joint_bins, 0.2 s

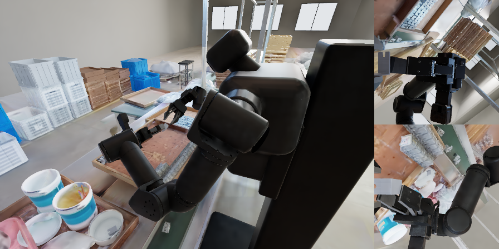R joints -6 -42 11 -107 -7 -29 67, 366 -117 270, 7 94 -34, 70 20 69, 33. L joints -27 13 -20 -98 25 68 -78, 378 -46 257, -29 -96 -5, -70 18 69, 30. Camera -45 562 698, 36 -79 -50, -91 -41 0

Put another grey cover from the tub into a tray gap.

129 132 131 126 134 131 123 81 128 128 128 128 128 128 128 0
